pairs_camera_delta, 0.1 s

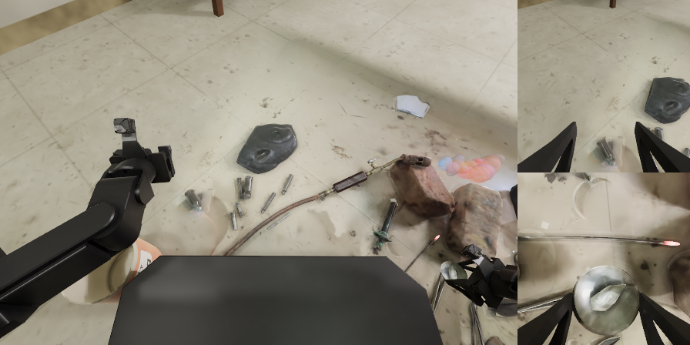R 540 277 626, -22 20 95, 76 -58 30, 64. L -238 -50 530, -6 -51 86, 100 -8 3, 58. Base. Camera 765, -1 -49 -87

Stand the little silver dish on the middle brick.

R: position x=+6 y=-24 z=-7 rotation rx=+0.4 ry=+5.1 rz=+11.1 grip=-7 | L: position x=+0 y=+0 z=+0 rotation rx=+0.0 ry=-0.1 rz=-0.1 grip=+1
